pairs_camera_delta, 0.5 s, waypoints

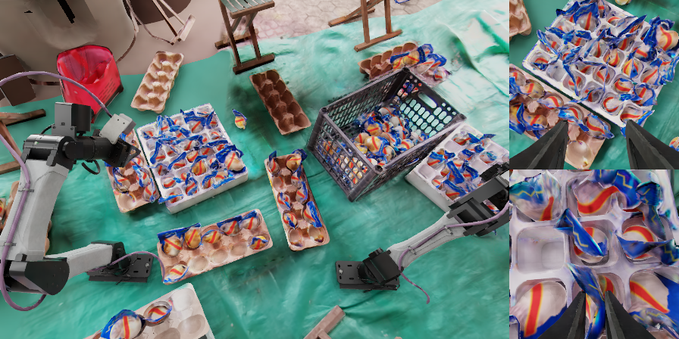R 860 45 983, 46 9 88, 57 73 -37, 15. L -360 -61 787, 30 -7 95, 85 47 -23, 46. Camera 966, 2 -47 -88

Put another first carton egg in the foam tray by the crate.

R: position x=+5 y=-5 z=-9 rotation rx=+0.6 ry=+1.4 rz=-0.3 grip=+15 | L: rotation rx=+0.0 ry=+0.0 rz=+0.0 grip=+1
